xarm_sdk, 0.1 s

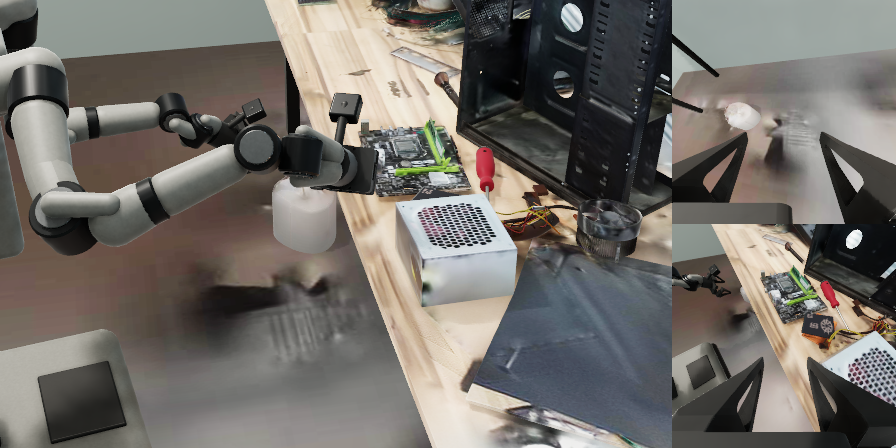R 569 -380 137, 49 61 -62, 81 -59 7, 53. L 595 270 -206, 76 12 -64, -3 -97 -22, 89. Base. Camera 49 -1742 1067, 28 77 -57, 94 -34 0
right.set_servo_cartesian([568.9, -380.2, 136.9, 173.9, -51.7, 58.9])
right.set_gripper_position(499)
left.set_servo_cartesian([595.3, 270.1, -205.7, -160.8, -47.5, -16.2])
left.set_gripper_position(842)
base.move(0.0, 0.0, 0.0)

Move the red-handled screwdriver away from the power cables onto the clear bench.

right.set_servo_cartesian([568.9, -380.3, 136.9, 173.8, -51.7, 58.9])
right.set_gripper_position(510)
left.set_servo_cartesian([595.4, 270.3, -205.5, -160.6, -47.5, -16.4])
base.move(10.0, -2.0, 0.6)
